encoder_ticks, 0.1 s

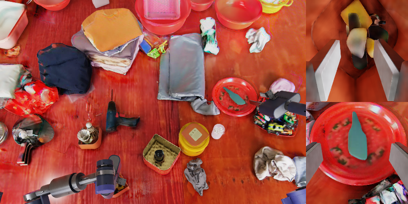R joints 95 -34 -81 -88 78 59 -29, 582 -521 156, 60 40 -69, 55 -83 -1, 63. L joints 67 89 -32 -111 -25 120 19, 229 152 45, -2 3 -100, -97 25 2, 31. Camera -20 -24 1284, 47 0 -88, -3 -100 -1
3128,1661,1128,1049,2933,2722,1719,63,2813,3058,1686,787,1767,3411,2268,31

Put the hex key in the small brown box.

3128,1661,1128,1049,2933,2722,1719,63,2794,3077,1667,759,1748,3462,2258,30
